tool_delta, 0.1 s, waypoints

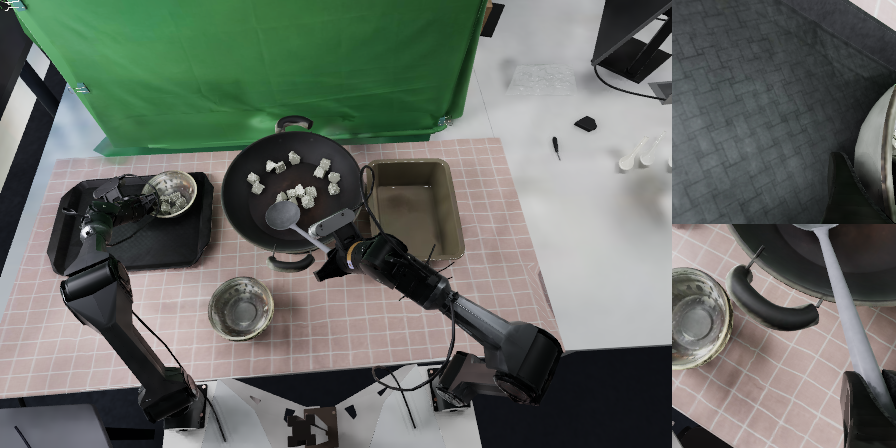R -5 770 326, -35 86 37, 82 8 57, 15. L -530 987 576, 6 79 61, 85 -36 38, 22. Camera 1026, -1 89 46, 100 1 0

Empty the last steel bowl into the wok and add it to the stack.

R500500499501500500485 L505501501500502501478
